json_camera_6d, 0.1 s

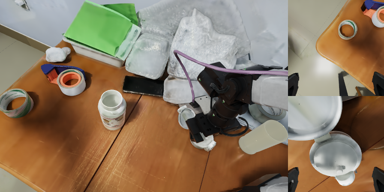R 192 117 550, -6 59 80, 95 -22 23, 90. L -414 -7 252, -19 6 98, 97 -11 19, 90. Camera 564, 10 -54 -84
{"right": {"position": [0.192, 0.117, 0.550], "rotation": [-0.316, -0.773, 0.550, 0.947, -0.223, 0.231], "gripper": 0.090}, "left": {"position": [-0.414, -0.007, 0.252], "rotation": [-0.121, -0.992, 0.034, 0.975, -0.113, 0.193], "gripper": 0.090}}

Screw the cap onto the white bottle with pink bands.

{"right": {"position": [0.191, 0.124, 0.564], "rotation": [-0.312, -0.784, 0.536, 0.948, -0.219, 0.232], "gripper": 0.090}, "left": {"position": [-0.414, -0.007, 0.252], "rotation": [-0.121, -0.992, 0.034, 0.975, -0.113, 0.193], "gripper": 0.090}}
